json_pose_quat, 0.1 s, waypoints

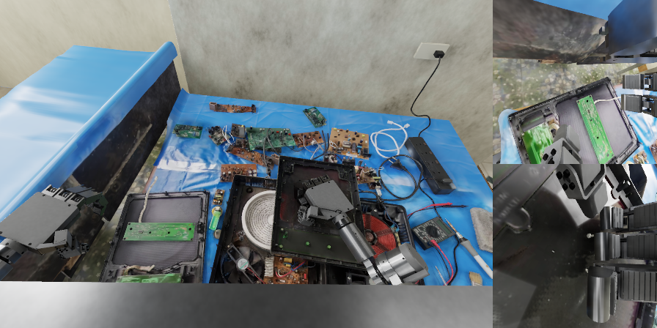R 435 -173 83, 13 36 -93, -99 13 -8, 0, tips -61 -84 119, -58 -90 114, -31 -92 93, -6 -90 64. L 296 415 215, -5 -1 -100, 98 19 -5, 77, tips -58 69 138, -74 156 130, -52 182 130, -11 105 32. Base. Camera 59 0 779, 62 1 -78, 1 -100 -1
{"right": {"position": [0.435, -0.173, 0.083], "rotation": [0.168, -0.652, 0.734, 0.093], "gripper": 0.000, "thumb": [-0.061, -0.084, 0.119], "index": [-0.058, -0.090, 0.114], "middle": [-0.031, -0.092, 0.093], "ring": [-0.006, -0.090, 0.064]}, "left": {"position": [0.296, 0.415, 0.215], "rotation": [0.017, -0.637, -0.770, 0.018], "gripper": 0.077, "thumb": [-0.058, 0.069, 0.138], "index": [-0.074, 0.156, 0.130], "middle": [-0.052, 0.182, 0.130], "ring": [-0.011, 0.105, 0.032]}, "base": [0.000, 0.000, 0.000]}

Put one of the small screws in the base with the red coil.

{"right": {"position": [0.434, -0.175, 0.083], "rotation": [0.169, -0.649, 0.736, 0.093], "index": [-0.059, -0.090, 0.114]}, "left": {"position": [0.295, 0.415, 0.215], "rotation": [0.015, -0.640, -0.768, 0.018], "gripper": 0.078, "index": [-0.074, 0.155, 0.129], "middle": [-0.052, 0.181, 0.130]}}
